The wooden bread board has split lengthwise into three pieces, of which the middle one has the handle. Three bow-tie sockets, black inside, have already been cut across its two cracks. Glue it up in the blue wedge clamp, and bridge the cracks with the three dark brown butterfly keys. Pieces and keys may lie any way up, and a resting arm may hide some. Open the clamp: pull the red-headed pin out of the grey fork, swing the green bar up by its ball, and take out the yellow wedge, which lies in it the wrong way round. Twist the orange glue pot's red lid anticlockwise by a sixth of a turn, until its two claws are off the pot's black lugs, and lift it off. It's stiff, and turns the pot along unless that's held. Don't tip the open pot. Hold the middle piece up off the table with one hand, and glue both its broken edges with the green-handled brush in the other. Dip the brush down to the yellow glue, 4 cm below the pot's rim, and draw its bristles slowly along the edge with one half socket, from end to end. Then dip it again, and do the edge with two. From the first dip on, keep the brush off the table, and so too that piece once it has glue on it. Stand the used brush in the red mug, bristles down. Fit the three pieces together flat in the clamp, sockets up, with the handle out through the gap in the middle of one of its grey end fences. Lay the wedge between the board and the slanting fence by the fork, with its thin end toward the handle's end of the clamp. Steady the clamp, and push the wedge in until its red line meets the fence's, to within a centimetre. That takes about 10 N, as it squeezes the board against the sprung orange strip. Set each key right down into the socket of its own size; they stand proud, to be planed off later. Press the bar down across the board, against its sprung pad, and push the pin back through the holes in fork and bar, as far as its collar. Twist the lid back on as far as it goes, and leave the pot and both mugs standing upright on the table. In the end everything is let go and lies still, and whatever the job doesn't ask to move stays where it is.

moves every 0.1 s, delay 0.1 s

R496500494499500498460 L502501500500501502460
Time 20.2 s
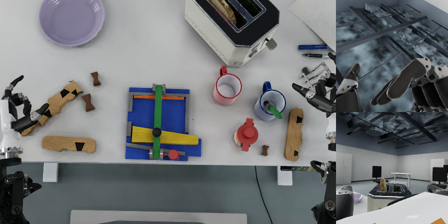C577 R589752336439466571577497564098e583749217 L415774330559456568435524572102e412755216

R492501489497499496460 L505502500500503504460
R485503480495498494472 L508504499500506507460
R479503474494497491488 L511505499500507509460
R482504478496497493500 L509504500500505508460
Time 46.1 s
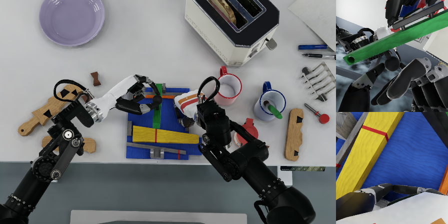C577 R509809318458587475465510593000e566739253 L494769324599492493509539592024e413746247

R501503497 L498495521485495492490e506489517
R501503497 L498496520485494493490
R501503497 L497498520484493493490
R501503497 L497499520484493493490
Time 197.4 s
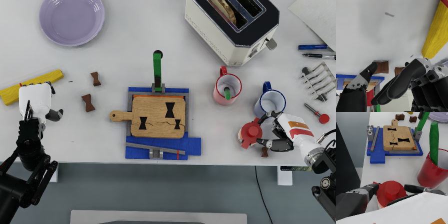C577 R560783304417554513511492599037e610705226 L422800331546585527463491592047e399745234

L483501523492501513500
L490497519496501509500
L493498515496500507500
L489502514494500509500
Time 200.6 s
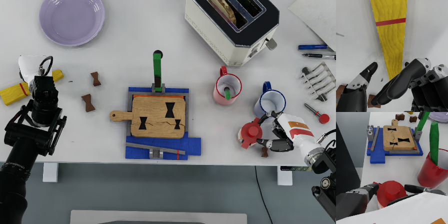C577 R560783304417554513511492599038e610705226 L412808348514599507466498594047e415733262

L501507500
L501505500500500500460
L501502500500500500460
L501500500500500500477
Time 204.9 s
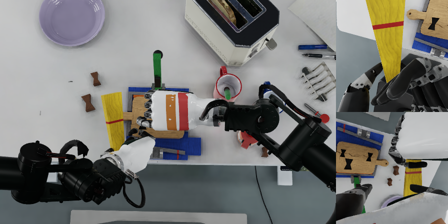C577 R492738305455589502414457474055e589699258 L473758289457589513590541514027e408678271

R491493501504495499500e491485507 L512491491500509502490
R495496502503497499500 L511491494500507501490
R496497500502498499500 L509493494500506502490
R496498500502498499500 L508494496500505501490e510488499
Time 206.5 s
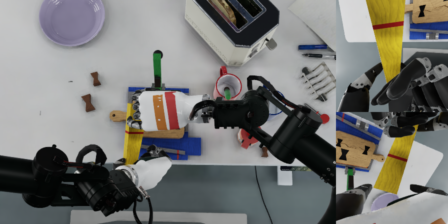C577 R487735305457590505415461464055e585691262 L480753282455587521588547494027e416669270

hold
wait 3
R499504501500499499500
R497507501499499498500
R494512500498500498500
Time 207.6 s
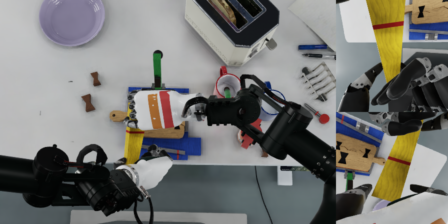C577 R485740306460592502414463465055e581692264 L480753282455587521588547494027e416669270

R496506500499500499500
R496508500
R497508500
R498506499
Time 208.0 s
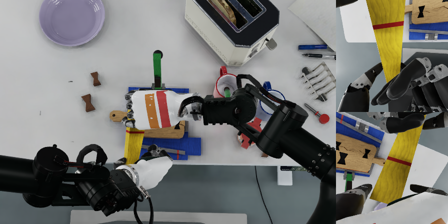C577 R484742306461592501413464466055e579691265 L480753282455587521588547494027e416669270

R498505499e495495502
R498505499e495494502
R498503500500500499460
R498500500500500500460
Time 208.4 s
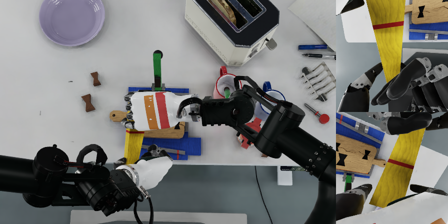C577 R484745306461592501413464466050e578690266 L480753282455587521588547494027e416669270

R499500500500500500461
R499500500500500500461
R499500500500500500461
hold
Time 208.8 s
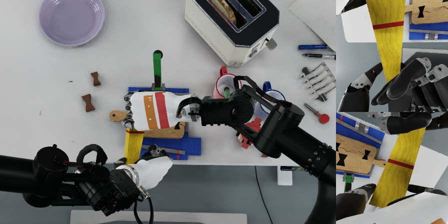C577 R484745306461592501413464466044e578690266 L480753282455587521588547494027e416669270

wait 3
L500500500500500500523
L500500500500500500523
L500500500500500500516
L499500500500500500505
hold
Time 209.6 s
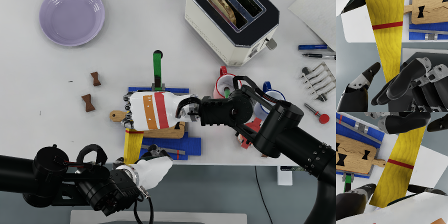C577 R483745306461592501413464466044e578690266 L480753282455587521588547494039e416669270

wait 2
L502496499
L504493498
R502502499499502500490 L505486496499499500500
R504504499498504500490 L504481494498499499500
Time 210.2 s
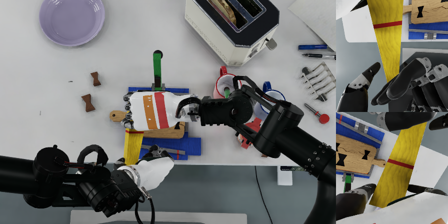C577 R483745306461592501413464466044e578690266 L481751281455587520588547493039e416668270

R509510497496508499490 L496481493496498495460
R512514497495512499490 L487484492493497493460
R515516495494514500490 L477492491490495491489
R517518495493516500490 L471500491488493490500
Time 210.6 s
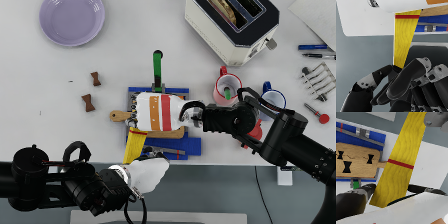C577 R487748306461592502409462481044e582691264 L478743278461591512592540493000e407666265

R518519495492517499490 L471507493488490490500
R518518494492516499490 L473510495489488490500
R518517494493516499490 L476513497490486491500
R518518495493516499490 L478515499491485491500
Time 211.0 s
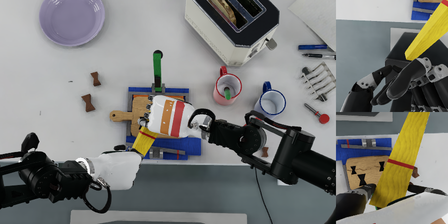C577 R494755305463593502408462508044e588692260 L467745276475597492597525501000e390672257

R518518495492516500490 L482517500492485491500
R518518495492517500490 L484519501492484492500
R519518495493517499490 L487520502493484492500
R518518494493516499490 L489520503494483492500
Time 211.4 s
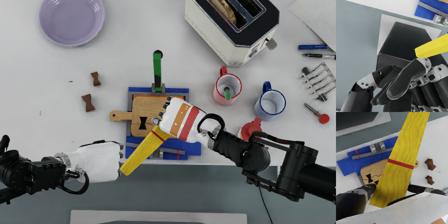C577 R502762304463593502413465535044e592695257 L461752277492597479597513521000e381677250

R519519495492516500490 L491521504494483493500
R519520495492516500490 L492521505495483493500
R520521495493517499490 L494522506496483493500
R520521494493517499490 L495523506496483493500
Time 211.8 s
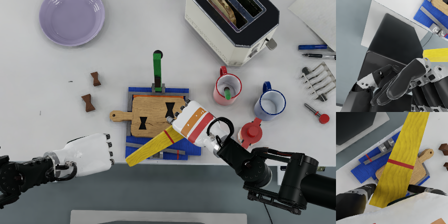C577 R510769303464593502425470559044e594698254 L458759280509596473590504544000e377682246

R520523494492516499490 L496523506496483492500
R520523494492516499490 L498524506496483492500
R520524494492516499490e503520493 L499524506496483493500
R519525494493516499490e503522493 L500524506496483493500
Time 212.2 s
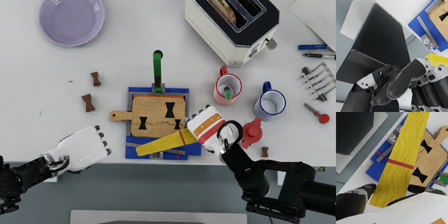C577 R519778301466594501442478579044e595703253 L457768284527593474576496565000e377689246

R521528493492516499490 L500523506497484493500
R521529493492516499490 L501523506497484493500e501525502
R514519496496511498490e501588438 L501516502497490495500e500518500
R513519494496511497490e488597429 L502515503497490495500
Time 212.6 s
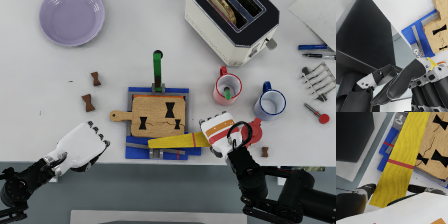C577 R526788300467594499458487590044e596716246 L458776287542588478559492580000e377697248

R522527491494517498490e478586430 L503519509498485493500
R528531490492517499490e480556447 L504522508498483492500
R516525487493510501490 L504523507497483492500
R503508496498503501490 L505522508497484492500
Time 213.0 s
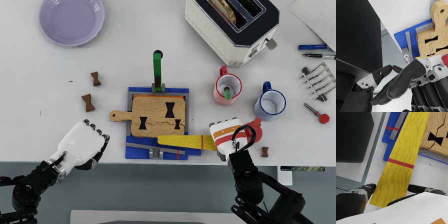C577 R533796298470595498473493596044e590741227 L459783291555583487540488591000e379706249

R500503499e492510490 L505522508497484492500e507534493
Re489513489 L505521508497484491500e507536490
R498502497 L504522507496483491500
R499501498 L505521508496483491500
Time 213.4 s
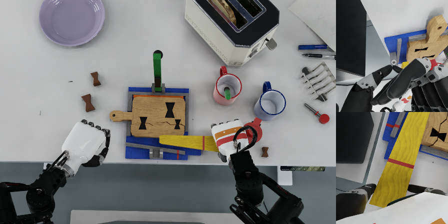C577 R534797298470595498475494597044e587745223 L461791296567574498515488598000e383719247

L506520508497483491500
Re488512489 L506519507497485492500e513546465
Re486514487 L503518504496486493500
R498502497 L502514503496489495500
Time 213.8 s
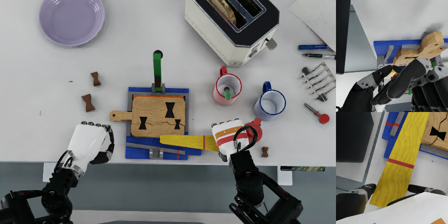C577 R534797298470595498474494596044e586747221 L464797300574566512492492599000e388734240

L502511503497491496500
L502509502498493497500
Re490508493 L502509501498494497500
Re490508493 L502508502498494497500
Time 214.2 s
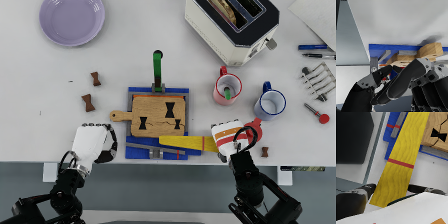C577 R534797298469595498474494596044e584748220 L466801301576562519480495598000e393742233

L501506501498496498500e510513485
L500506500498496498500e511512484
L500507501498494498500
L501505500499497499500
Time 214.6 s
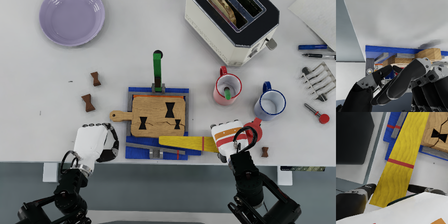C577 R534797298469595498475494597044e583749219 L466803302577560523473498596000e397746228

L500502500
L499502499
L499502499e502502495
L499502499
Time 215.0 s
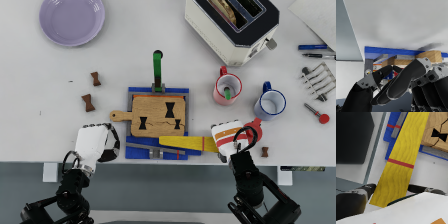C577 R534797297469595498475494597044e582749219 L467804302577559524472498596000e398747228

L500502498
hold
hold
R499501499 L502508499
R498503499499500501490 L504516500
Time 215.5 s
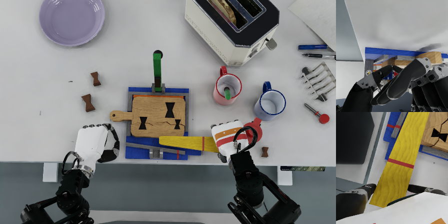C577 R534797297469595498475494597044e582749218 L467804302577559524472499596000e399748227

R496507498498500502490 L506517499
R496510499498501502490 L508514499e518512487
R497507499 L506507499e515511484
R498507499 L500504499
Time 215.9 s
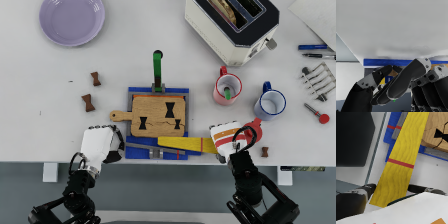C577 R533800297467594496475495597044e581750218 L469810302577560523472498596000e404751225

R499508500499500500490
R499508500
R499504501 Le506504491
R499504501 Le507504489
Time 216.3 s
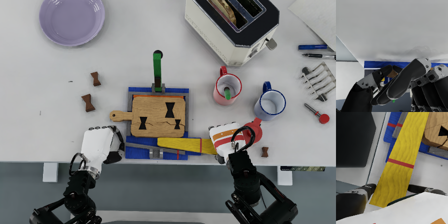C577 R532803297467594495476497597044e581750219 L469810302577560523472498596000e405752223

R499506501
R499505501
R500504501
R500503501
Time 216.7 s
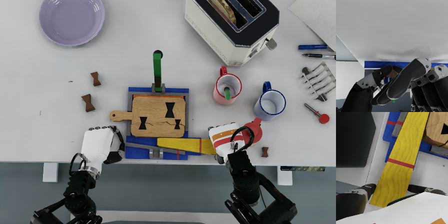C577 R532805297467594495476497597044e581750219 L469811302577559523472499596000e407753221

R500502500
Le504502494
Le504502495
hold
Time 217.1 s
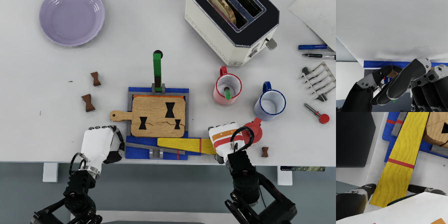C577 R532806297467594495476496597044e581750219 L469811302577560523472499596000e407754220

hold
hold
R498500500 L502500500
R496500501499500501490 L504500499
R491500501 L505500499
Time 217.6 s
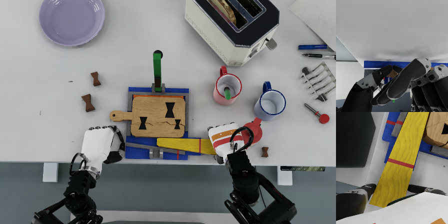C577 R532806297467594495475497597044e580751219 L470810302577559524472499596000e408754219

R489500502 L505500499
R486501501499499501490 L505500499
R485501502 L504500499
R484500502498500500490 L503500499
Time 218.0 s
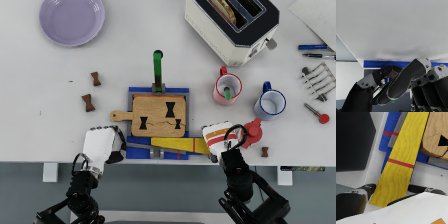C577 R527806298466594494475497597044e577752221 L470811302577560524471499596000e409754219

R484500501 L503500499
R486500501 L503500499
R487500501 L502500499
R490500499 L502500499
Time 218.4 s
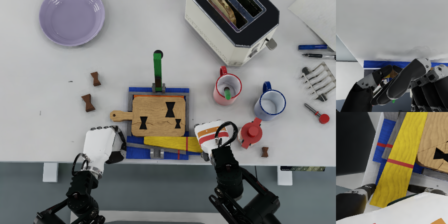C577 R522806299467594493476499597044e573753223 L471811302577560524471499596000e409754219

R490500499 L502500500
R489500499 L502500500
R490499499 L502500499
R490499499 L502499499
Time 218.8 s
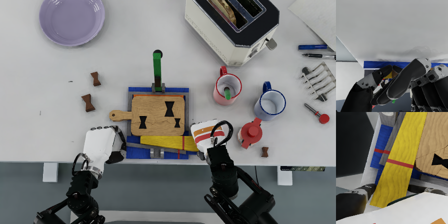C577 R520806300467594493476499597044e571754224 L471811302577560524471499596000e409754219

R488500499 L502499500
R490500499 L502499500
R492499498 L502499500
R492499498 L502499500
